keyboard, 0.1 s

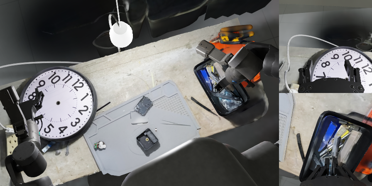R 267 1178 288, -5 100 5, 65 -1 76, 9. L -347 1091 227, -28 60 75, 94 0 35, 72. Camera 1243, 0 98 21, 100 0 0

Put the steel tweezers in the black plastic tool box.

R> d1 f3 x7
